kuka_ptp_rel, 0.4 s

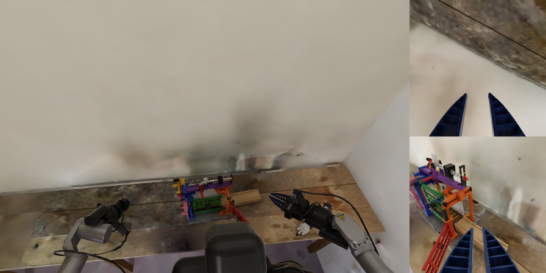R joints 66 -76 -58 -129 16 -36 4, 329 -280 270, 67 67 -32, 70 -71 0, 12. L joints 57 89 62 -122 91 42 -133, 401 422 214, 68 -10 -72, -28 88 -38, 29. Camera -65 41 1203, 65 -4 -76, -9 -100 -3

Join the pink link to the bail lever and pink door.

R: GRIP(11.6)
L: PTP_REL {A1 3.08, A2 5.49, A3 -1.57, A4 1.27, A5 -14.76, A6 3.77, A7 -17.98}
L: GRIP(29.7)
